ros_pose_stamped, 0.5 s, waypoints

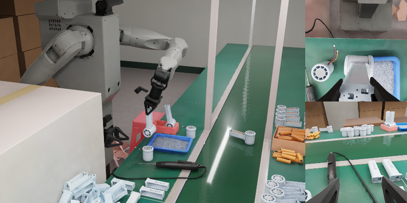R 347 -344 167, 99 -6 -9, -7 -100 -5, 55. L 371 -85 215, -34 -1 -94, -2 100 0, 34. Camera 966 -1654 883, -32 88 -34, 94 34 0
right_pose: {position: {x: 0.3472, y: -0.3444, z: 0.1672}, orientation: {x: 0.737, y: -0.042, z: 0.675, w: 0.003}}
right_gripper: {position: 0.0549}
left_pose: {position: {x: 0.3714, y: -0.0855, z: 0.2149}, orientation: {x: 0.008, y: -0.985, z: 0.001, w: 0.172}}
left_gripper: {position: 0.0342}

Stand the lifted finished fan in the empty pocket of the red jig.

right_pose: {position: {x: 0.3477, y: -0.3443, z: 0.1666}, orientation: {x: 0.738, y: -0.039, z: 0.674, w: 0.002}}
right_gripper: {position: 0.0552}
left_pose: {position: {x: 0.3399, y: 0.0898, z: 0.2086}, orientation: {x: -0.009, y: -0.984, z: 0.001, w: 0.179}}
left_gripper: {position: 0.0202}
